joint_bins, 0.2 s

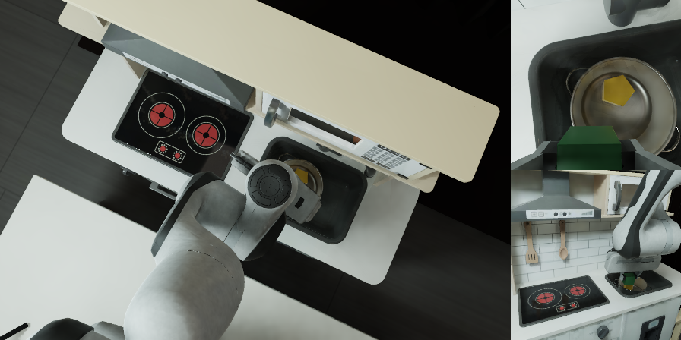R joints -2 -3 -6 -160 -1 166 47, 411 -56 44, 16 -2 -99, -17 -99 -1, 38. Camera 273 -68 1055, 14 6 -99, 43 -90 0

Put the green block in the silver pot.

123 134 122 130 130 132 123 110
